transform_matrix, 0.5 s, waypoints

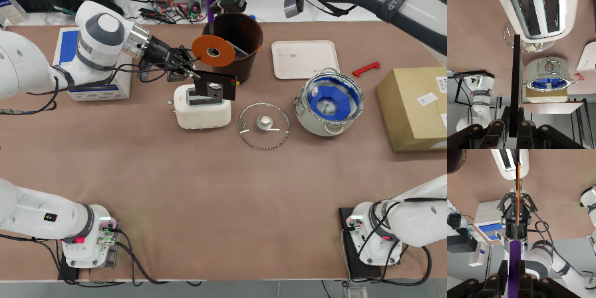R 421 33 616, 10 73 -68, -99 13 0, 16. L 432 102 343, -20 -82 -54, 98 -21 -4, 9. Camera -94 17 1061, 35 0 -94, -1 -100 -1
right matrix: -0.086 -0.992 0.097 0.421 -0.670 0.129 0.731 0.033 -0.738 -0.002 -0.675 0.616; gripper: 0.016
left matrix: 0.081 0.977 -0.197 0.432 0.533 -0.209 -0.820 0.102 -0.842 -0.038 -0.538 0.343; gripper: 0.009

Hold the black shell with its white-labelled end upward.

right matrix: -0.083 -0.992 0.095 0.418 -0.669 0.126 0.733 0.016 -0.739 -0.003 -0.674 0.606; gripper: 0.000
left matrix: 0.083 0.977 -0.197 0.431 0.533 -0.210 -0.820 0.102 -0.842 -0.037 -0.538 0.344; gripper: 0.000
